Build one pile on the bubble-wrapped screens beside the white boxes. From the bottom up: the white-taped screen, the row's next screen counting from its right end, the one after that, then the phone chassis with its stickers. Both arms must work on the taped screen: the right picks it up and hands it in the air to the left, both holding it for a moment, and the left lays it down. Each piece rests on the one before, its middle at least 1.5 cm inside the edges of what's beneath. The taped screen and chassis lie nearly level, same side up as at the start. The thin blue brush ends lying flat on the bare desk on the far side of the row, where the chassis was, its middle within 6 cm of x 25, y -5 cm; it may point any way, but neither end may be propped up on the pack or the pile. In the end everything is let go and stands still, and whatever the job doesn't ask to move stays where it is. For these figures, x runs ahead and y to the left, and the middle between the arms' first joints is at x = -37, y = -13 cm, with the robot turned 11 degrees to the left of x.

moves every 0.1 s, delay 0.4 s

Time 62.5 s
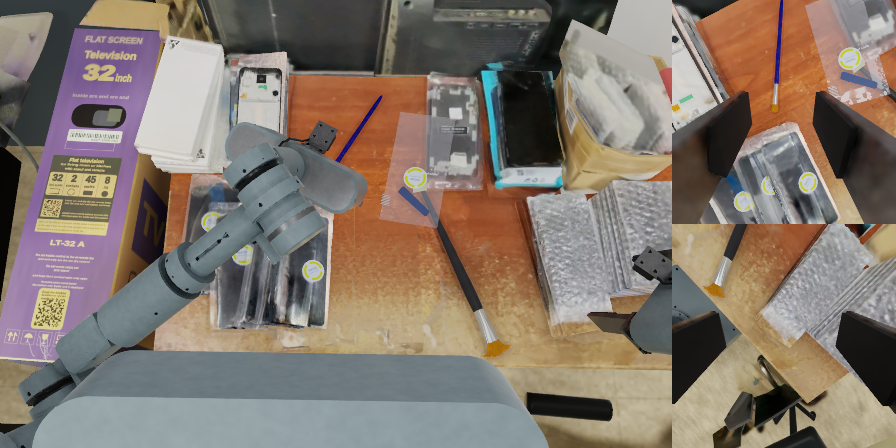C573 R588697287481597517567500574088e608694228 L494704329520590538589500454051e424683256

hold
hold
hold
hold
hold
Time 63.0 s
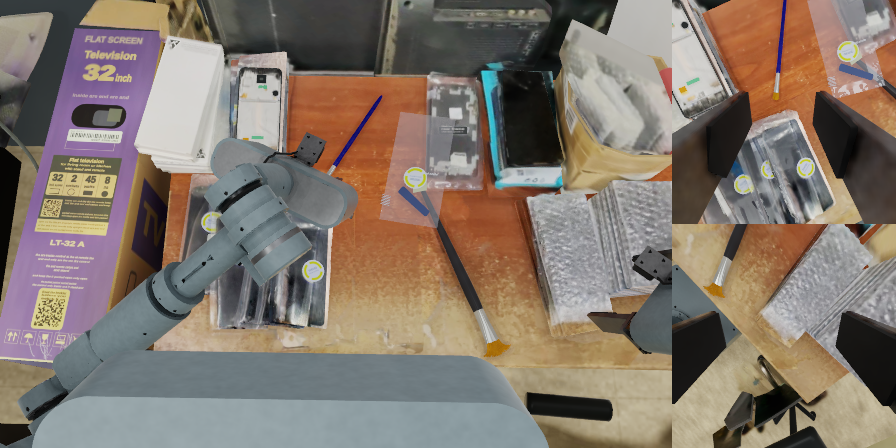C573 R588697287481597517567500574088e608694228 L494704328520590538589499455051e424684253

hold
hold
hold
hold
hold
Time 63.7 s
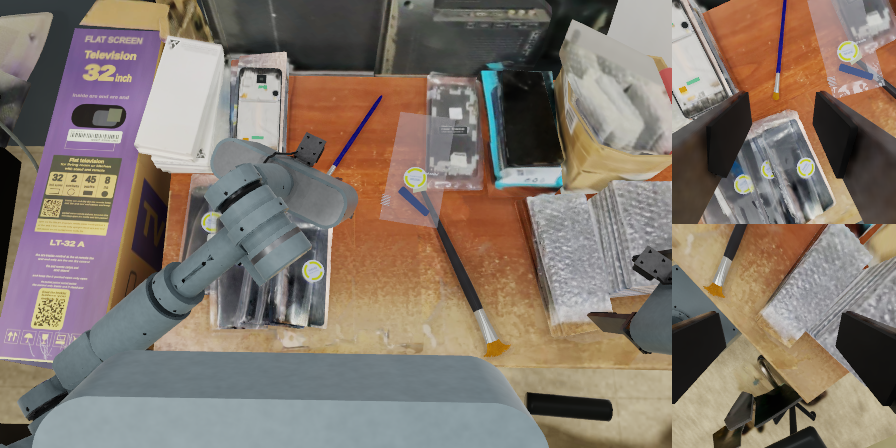C573 R588697287481597517567500574088e608694228 L494704328520590538589499455051e424684253

done
